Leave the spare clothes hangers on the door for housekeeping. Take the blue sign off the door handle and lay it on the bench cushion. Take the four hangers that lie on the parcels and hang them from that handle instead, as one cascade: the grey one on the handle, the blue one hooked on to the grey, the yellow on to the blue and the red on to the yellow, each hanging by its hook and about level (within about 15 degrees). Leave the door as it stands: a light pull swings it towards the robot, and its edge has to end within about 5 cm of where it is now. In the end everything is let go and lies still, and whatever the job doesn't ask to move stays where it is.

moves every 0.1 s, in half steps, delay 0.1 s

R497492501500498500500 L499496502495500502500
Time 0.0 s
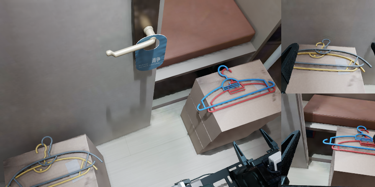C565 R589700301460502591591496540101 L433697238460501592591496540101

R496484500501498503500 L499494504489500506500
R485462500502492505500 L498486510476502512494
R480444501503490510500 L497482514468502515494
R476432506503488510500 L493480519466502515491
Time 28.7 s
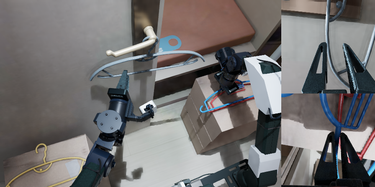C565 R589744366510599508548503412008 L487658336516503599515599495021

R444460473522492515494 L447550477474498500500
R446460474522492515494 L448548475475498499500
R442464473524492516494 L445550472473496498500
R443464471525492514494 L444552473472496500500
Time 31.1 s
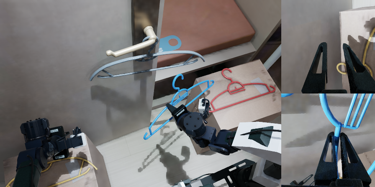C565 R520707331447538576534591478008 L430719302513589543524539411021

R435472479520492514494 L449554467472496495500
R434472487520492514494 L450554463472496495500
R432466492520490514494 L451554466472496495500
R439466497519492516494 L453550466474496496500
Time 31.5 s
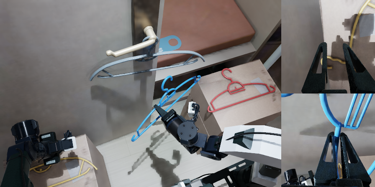C565 R510702329440524577527596492008 L422728296515595529526524406021

R460480497513494511494 L468534477482496497500
R467486502510496508494 L476526480486496499500
R468482505510496508494 L478522480486498499500
R467476506510496508494 L475522481486498497500
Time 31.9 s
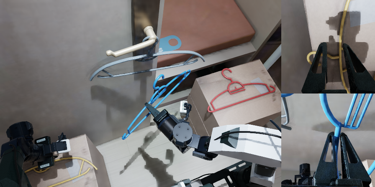C565 R502697329436512576520598501008 L416734292516597517527513405021

R474484505508496507494 L479522483488498497500
R479486505506496507494 L483518484490498498500
R481488503505496504494 L485514488492500499500
R485488505505498504494 L487512490494500500500
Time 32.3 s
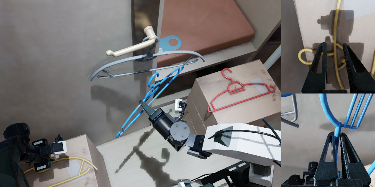C565 R497694330433506574517598507008 L413738289516598510528505404021

R487486506504498506494 L489510489494498498500
R486488503504498506494 L489510489493498497500
R488488504505498504494 L489510489492498499500
R492492503 L492508493
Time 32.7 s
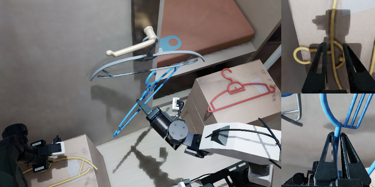C565 R495693330433503574514599509008 L411739288517598507528502404021

R497494503 L496504494
R497494501 L497500497
R497494501 L497500497
R497496501 L497500497
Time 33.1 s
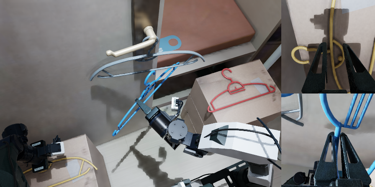C565 R494692331432502574514599510008 L411740287517598506528501404021

R500496500 L497500497
L499500497
hold
hold
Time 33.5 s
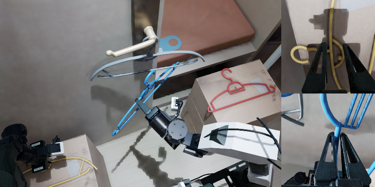C565 R494692331432502573513599510008 L410740287517598506529500404021

hold
R495498524 L499516502
R490496546501502498494 L500530504
R492498553 L500554506
R493504540 L502572507500502500500
R495506524 L503560503
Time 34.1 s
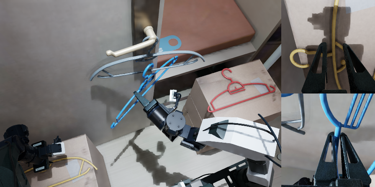C565 R492690338433501574513599511008 L409748289516598507529502404021

R497522512 L506548500
R499538504 L506540502
R500548500 L503526503
R500552500 L504516500
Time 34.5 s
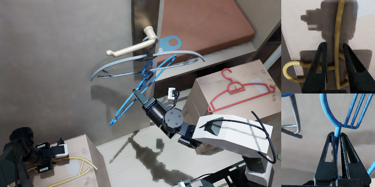C565 R492694340433500574512599511008 L410756288517598506528501404021

R500534500499500497515 L504506501500500500479
R500516500499500497515 L503502503500500500479
R501508498498500499511 L503500503500502500491
L503500503500502500495
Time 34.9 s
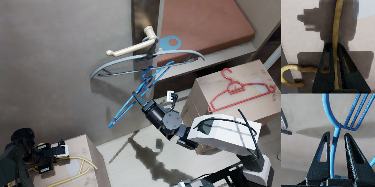C565 R491699340433501574514598511020 L410756288517598505528500404006

L504500501500500500495
R503504499 L502500501500500500495
hold
R507502492 L502470494
